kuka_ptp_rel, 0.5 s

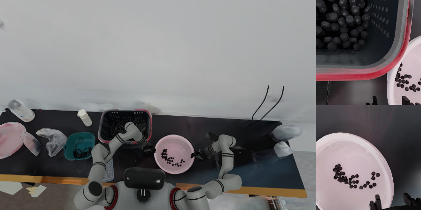R joints 27 80 -79 -68 -108 -108 201, 298 -319 150, -4 39 -92, -34 -87 -35, 50. L joints -63 -109 100 69 119 96 -236, 328 -3 152, -9 -33 -94, 13 -94 32, 51. Camera -106 -46 1434, 54 0 -84, 4 -100 2

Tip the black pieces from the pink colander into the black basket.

R: PTP_REL {A1 2.12, A2 0.26, A3 -0.98, A4 4.41, A5 -0.09, A6 -0.29, A7 0.00}
R: GRIP(50.1)
L: PTP_REL {A1 -2.70, A2 -1.84, A3 0.30, A4 -3.72, A5 0.75, A6 -1.92, A7 -0.01}
L: GRIP(50.3)
